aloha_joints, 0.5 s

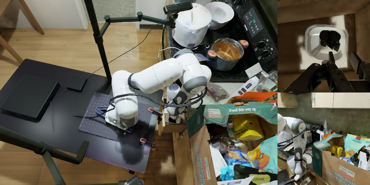R joints 26 59 2 -123 -117 166 48, 308 205 240, 16 -12 -98, -98 -11 -15, 34. Camera 161 -354 1513, -12 47 -88, 97 24 0
[0.453, 1.021, 0.043, -2.150, -2.042, 2.894, 0.833, 0.39]

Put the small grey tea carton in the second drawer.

[0.527, 0.899, -0.022, -2.272, -1.697, 2.963, 0.497, 0.39]
